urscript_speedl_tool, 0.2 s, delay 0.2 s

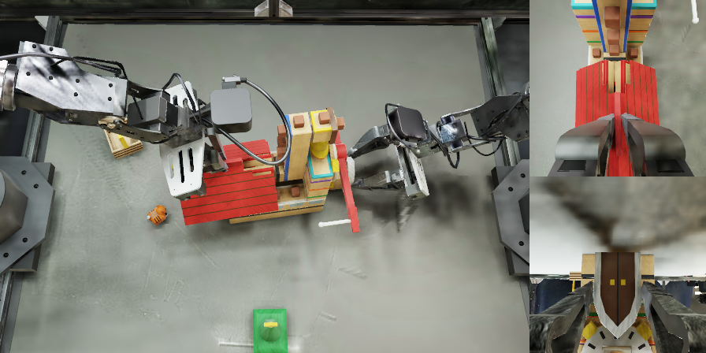R 148 792 339, -86 49 -12, 14 1 -99, 44. L -63 678 305, 49 87 7, 14 0 -99, 5. Camera 839, 0 92 38, 100 0 0

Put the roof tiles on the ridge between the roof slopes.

speedl(in_tool([-0.003, -0.001, 0.002, 0.00, 0.00, 0.00]), a=5) # right
rq_move(255) # right
speedl(in_tool([-0.002, 0.000, 0.005, 0.00, 0.00, 0.00]), a=5) # left
rq_move(255) # left
